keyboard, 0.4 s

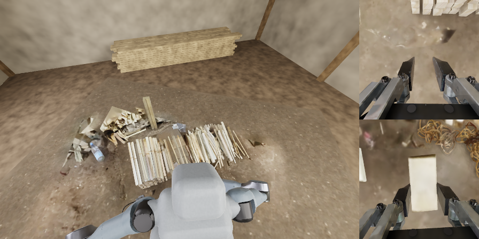R 153 1409 354, -8 96 26, 95 0 30, 39. L -339 1361 187, -15 91 39, 93 0 36, 29. Camera 1472, -2 78 63, 100 3 0

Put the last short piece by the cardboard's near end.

R> a50 f10 w19 q2 x39
